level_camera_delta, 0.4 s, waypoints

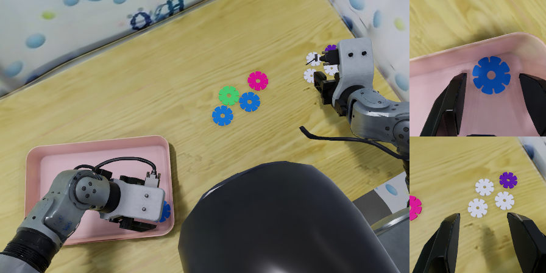R 226 627 296, -7 68 73, 100 1 9, 41. L -90 688 62, 56 82 -11, -17 -1 -98, 51. Camera 713, 0 96 28, 100 0 0

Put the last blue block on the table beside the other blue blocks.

R500500500500500500501 L498515501500499500501
